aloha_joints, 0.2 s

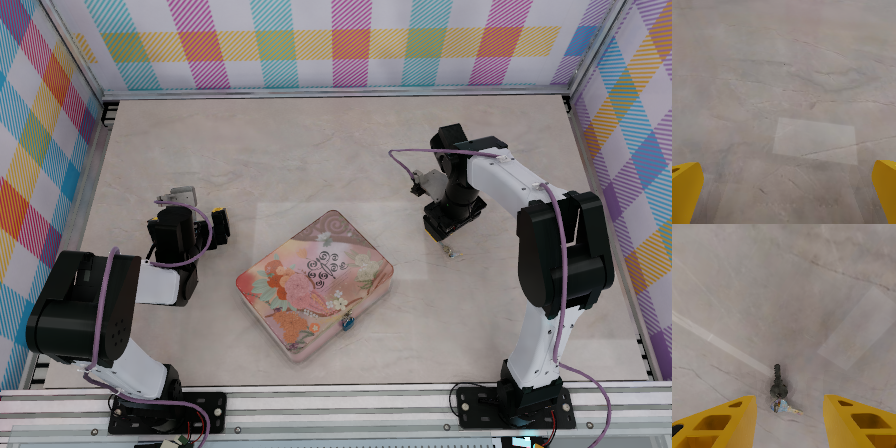R joints 15 108 78 -58 -1 -20, 338 -217 51, 2 1 -100, 56 -83 0, 36. L joints -6 93 22 40 -12 -7, 377 301 46, 86 12 -49, 14 -99 1, 94. Camera -155 4 943, 49 0 -87, -1 -100 -1
[-0.097, 1.616, 0.390, 0.703, -0.211, -0.128, 1.00, 0.270, 1.882, 1.358, -1.018, -0.010, -0.349, 0.38]

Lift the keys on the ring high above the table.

[-0.097, 1.616, 0.390, 0.703, -0.211, -0.128, 1.00, 0.275, 1.895, 1.359, -1.037, -0.007, -0.363, 0.38]
